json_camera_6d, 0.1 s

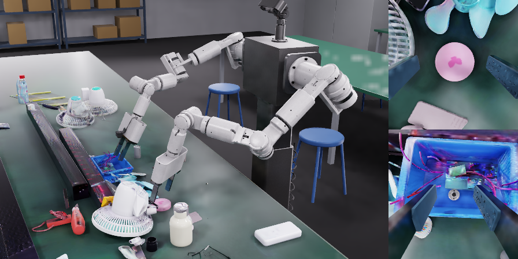R -330 113 2007, -43 90 9, -49 -31 82, 50. L -127 240 1729, -27 84 47, 50 -30 82, 94. Camera 880, 0 -94 -34
{"right": {"position": [-0.330, 0.113, 2.007], "rotation": [-0.761, -0.306, -0.572, -0.486, -0.315, 0.815], "gripper": 0.050}, "left": {"position": [-0.127, 0.240, 1.729], "rotation": [-0.824, -0.457, 0.335, 0.496, -0.299, 0.815], "gripper": 0.094}}

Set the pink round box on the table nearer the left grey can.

{"right": {"position": [-0.331, 0.113, 2.007], "rotation": [-0.762, -0.306, -0.571, -0.486, -0.313, 0.816], "gripper": 0.050}, "left": {"position": [-0.127, 0.248, 1.733], "rotation": [-0.823, -0.457, 0.338, 0.500, -0.300, 0.813], "gripper": 0.094}}
